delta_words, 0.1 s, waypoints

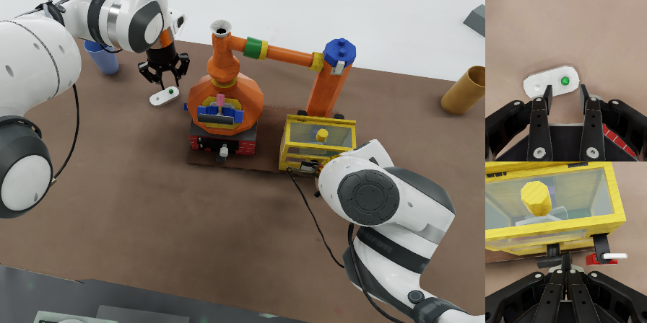R 196 648 314, 11 84 53, 97 2 -23, 0. L -208 709 622, -2 100 0, 95 2 32, 40. Camera 763, 1 89 46, 100 -1 0

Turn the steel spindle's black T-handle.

R tipaway 0 L left 3 up 2 away 2 cw 1 tipright 1 open 1
